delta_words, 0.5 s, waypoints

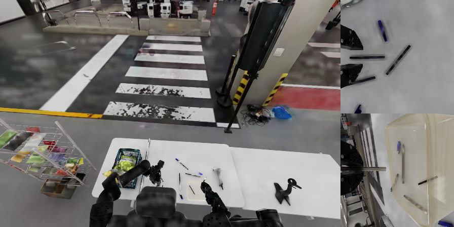R 271 1202 386, -25 48 84, -96 -22 -16, 8. L -112 1321 432, 1 100 0, 92 0 -40, 26. Camera 1377, 0 72 70, 100 -1 0

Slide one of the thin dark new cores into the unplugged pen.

R right 0 close 8 L right 3 down 12 near 4 ccw 2 tipleft 1 open 1
